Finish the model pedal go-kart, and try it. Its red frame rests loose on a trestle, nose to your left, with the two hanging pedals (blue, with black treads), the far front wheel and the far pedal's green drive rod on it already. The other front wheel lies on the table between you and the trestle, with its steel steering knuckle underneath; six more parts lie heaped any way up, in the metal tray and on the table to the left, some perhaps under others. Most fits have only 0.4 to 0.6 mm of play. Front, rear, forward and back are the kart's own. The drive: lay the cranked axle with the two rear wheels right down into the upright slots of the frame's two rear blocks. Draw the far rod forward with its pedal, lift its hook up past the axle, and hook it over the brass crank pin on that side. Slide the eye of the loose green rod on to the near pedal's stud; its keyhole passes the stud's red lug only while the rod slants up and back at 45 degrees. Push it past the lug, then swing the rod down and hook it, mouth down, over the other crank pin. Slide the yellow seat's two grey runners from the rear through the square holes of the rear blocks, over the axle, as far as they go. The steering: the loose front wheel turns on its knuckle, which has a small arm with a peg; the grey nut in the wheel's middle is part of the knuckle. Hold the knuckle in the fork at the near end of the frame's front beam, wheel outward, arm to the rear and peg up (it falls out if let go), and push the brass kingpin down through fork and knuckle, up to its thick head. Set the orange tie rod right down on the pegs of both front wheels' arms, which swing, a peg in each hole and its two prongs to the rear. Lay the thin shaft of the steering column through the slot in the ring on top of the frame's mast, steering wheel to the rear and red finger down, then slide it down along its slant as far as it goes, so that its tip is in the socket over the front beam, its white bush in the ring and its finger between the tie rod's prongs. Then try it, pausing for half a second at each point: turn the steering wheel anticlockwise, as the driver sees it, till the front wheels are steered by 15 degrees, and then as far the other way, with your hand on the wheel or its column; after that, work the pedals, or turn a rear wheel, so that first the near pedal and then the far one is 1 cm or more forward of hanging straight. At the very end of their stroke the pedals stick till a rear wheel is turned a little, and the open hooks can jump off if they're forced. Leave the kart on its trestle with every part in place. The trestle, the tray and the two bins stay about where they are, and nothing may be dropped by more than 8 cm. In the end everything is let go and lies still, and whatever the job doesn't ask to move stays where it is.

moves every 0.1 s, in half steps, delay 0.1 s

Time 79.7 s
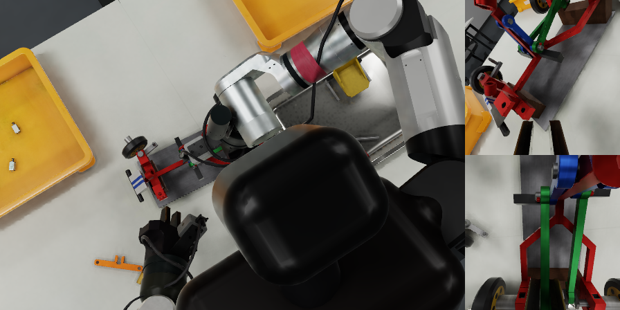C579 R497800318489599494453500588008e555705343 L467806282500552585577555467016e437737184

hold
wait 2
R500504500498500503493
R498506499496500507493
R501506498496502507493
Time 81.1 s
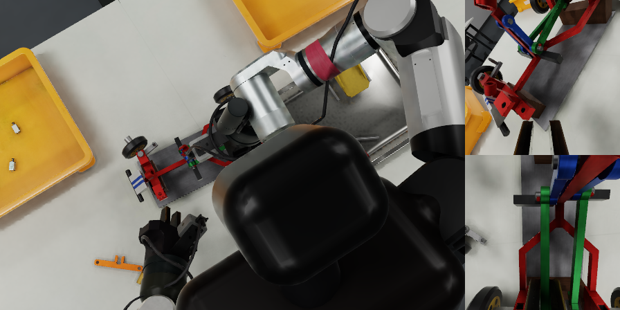C579 R497802317479597489454500589008e562707344 L467806282500552585577555467016e437737184

R500506500497500505493
R498506499497500505493
R498504499497500505493
R501504498497500505493
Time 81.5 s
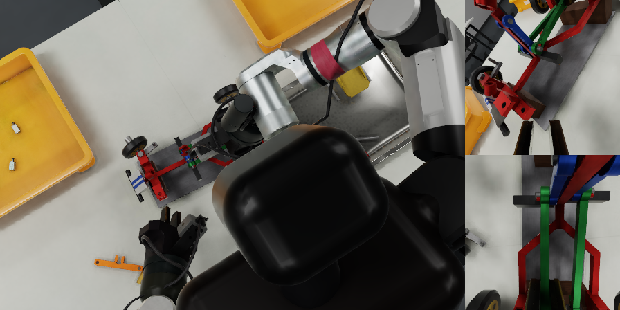C579 R497803317475596487453500588008e563708344 L467806282500552585577555467016e437737184

hold
hold
hold
hold
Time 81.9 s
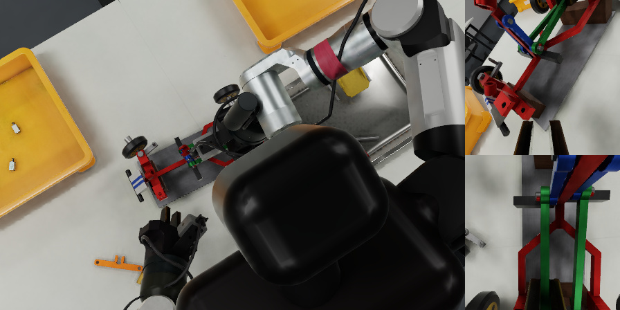C579 R497804317474596486454500589008e564708344 L467806282500552585577555467016e437737184

R498500499500500500514
R498500499500500500509
R498500499500500500506
hold
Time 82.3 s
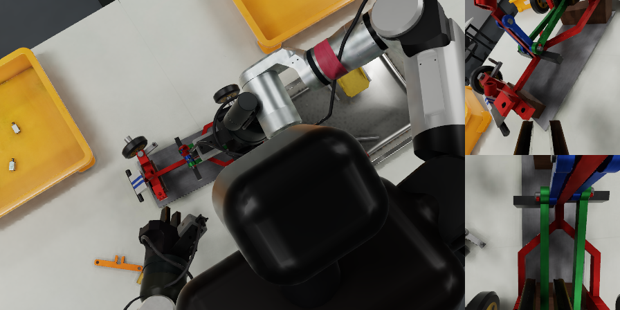C579 R497803317474595486454500589017e564708344 L467806282500552585577555467016e437737184

hold
hold
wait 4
R503488502
R507478504
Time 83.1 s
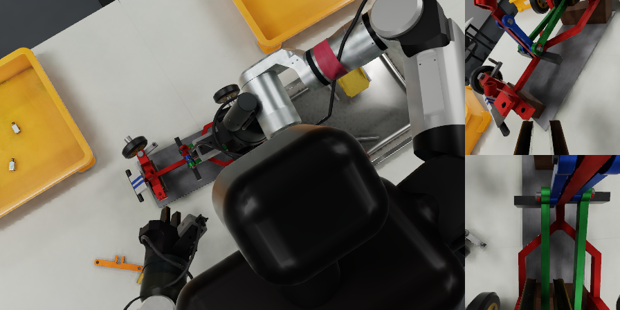C579 R497803317474596486453500588016e565707344 L467806282500552585577555467016e437737184

R508470505
R508470505
R507470504
R502482504
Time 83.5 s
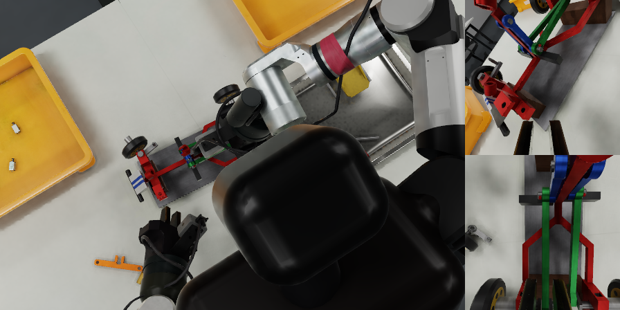C579 R499797318474596486454500589016e567704345 L467806282500552585577555467016e437737184

R501492503
hold
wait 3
R513496542514498497500e508492503
R538486618539492487500e523476505
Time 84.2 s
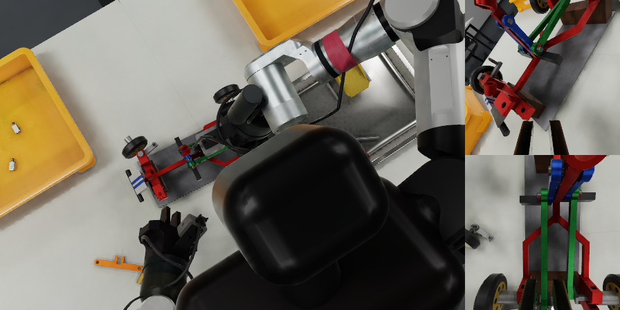C579 R500796321475596489453498588016e568702345 L467806282500552585577555467016e437737184

R546480639546494484500e526474505
R523484579523498494500e515484503
R505496518
hold
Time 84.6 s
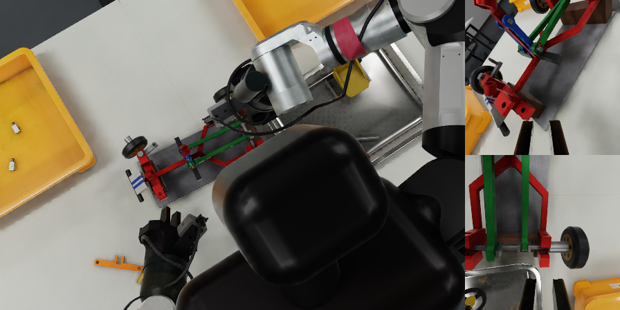C579 R506794338481598507449484585016e571699346 L467806282500552585577555467016e437737184

hold
hold
R511506512503502495500e498502499
R544520543510500480500e501508498
R587536575515498462500e504516498
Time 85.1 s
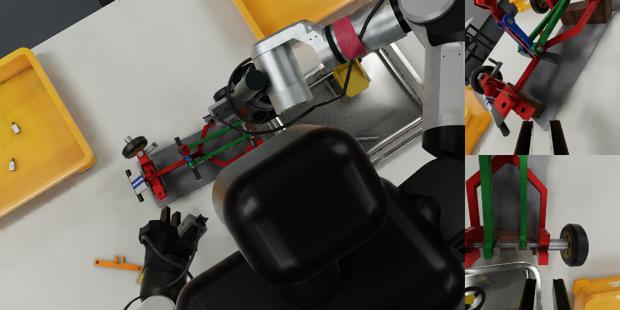C579 R509795342487599511448484584016e572700346 L467806282500552585577555467016e437737184

R628542590515500448500e507522497
R654534590510500440500e509524497
R664522575505500437500e510526495
R655510555499502440500e509524494
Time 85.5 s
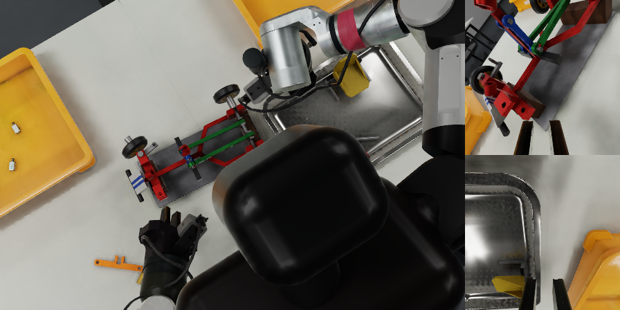C579 R539801361528594519443500582016e573704345 L467806282500552585577555467016e437737184

R624500533494502451500e506520494
R577498517495502471500e505512496
R529500502498502489500e503506499
R507500497
